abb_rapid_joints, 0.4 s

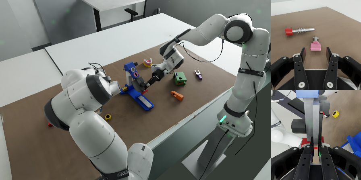R joints 5 17 15 -130 90 104 -92, 413 6 121, -22 97 -12, 58 3 -81, 9. L joints 23 32 -49 -122 99 98 -142, 620 443 37, 43 80 -41, 88 -47 0, 52. Camera -175 522 868, 57 -42 -70, -59 -81 0
T_ROB_R: MoveAbsJ [4.6,17.2,15.1,-129.6,90.2,104.3,-92.0], vmax, fine, tool0;
T_ROB_R: g_MoveTo 9.5;
T_ROB_L: MoveAbsJ [23.5,32.0,-48.6,-121.9,99.3,97.6,-142.1], vmax, fine, tool0;
T_ROB_L: g_MoveTo 51.9;

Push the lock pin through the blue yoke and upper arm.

T_ROB_R: MoveAbsJ [4.1,11.1,15.1,-132.8,90.9,99.0,-71.7], vmax, fine, tool0;
T_ROB_R: g_MoveTo 0.0;
T_ROB_L: g_MoveTo 52.2;
